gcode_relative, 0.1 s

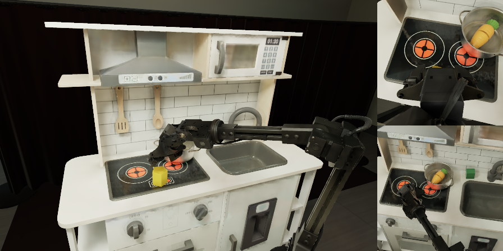R 309 176 78, 62 12 -77, 18 -98 -1, 50. Camera -206 335 403, 84 -38 -39, -39 -92 4

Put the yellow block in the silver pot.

G91 G1 X-1.7 Y1.1 Z-2.4 A-0.3 B-0.1 C0.8 S50.8
